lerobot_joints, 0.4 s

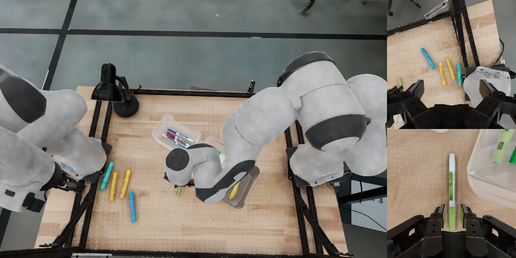R joints -1 31 2 -127 -3 157 69, -92 71 39, 0 0 -100, -21 -98 0, 24. L joints -18 -81 -21 -167 -21 87 22, -173 383 351, -1 0 -100, 28 96 0, 85. Camera -305 37 1043, 42 -1 -91, 2 -100 2
{"right_j1.pos": -1.2, "right_j2.pos": 30.8, "right_j3.pos": 2.3, "right_j4.pos": -126.5, "right_j5.pos": -3.2, "right_j6.pos": 157.0, "right_j7.pos": 69.0, "right_grip.pos": 28, "left_j1.pos": -18.3, "left_j2.pos": -80.8, "left_j3.pos": -20.7, "left_j4.pos": -167.2, "left_j5.pos": -20.6, "left_j6.pos": 87.3, "left_j7.pos": 22.2, "left_grip.pos": 100}

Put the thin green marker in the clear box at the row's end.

{"right_j1.pos": -1.0, "right_j2.pos": 33.9, "right_j3.pos": 2.0, "right_j4.pos": -125.5, "right_j5.pos": -3.4, "right_j6.pos": 159.1, "right_j7.pos": 69.2, "right_grip.pos": 28, "left_j1.pos": -18.3, "left_j2.pos": -80.8, "left_j3.pos": -20.7, "left_j4.pos": -167.2, "left_j5.pos": -20.6, "left_j6.pos": 87.3, "left_j7.pos": 22.2, "left_grip.pos": 100}
